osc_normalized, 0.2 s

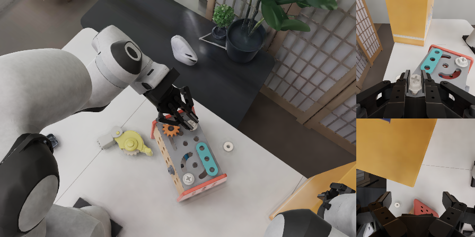R 329 -231 354, 8 0 -100, -100 -2 -8, 85. L 412 124 218, -6 -84 -54, -100 7 0, 19. Camera 160 0 1019, 28 18 -94, 54 -84 0

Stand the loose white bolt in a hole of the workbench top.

[0.000, 0.000, 0.000, 0.000, 0.000, 0.000, -1.00, -0.002, -0.002, -0.031, 0.000, 0.000, 0.000, 1.00]
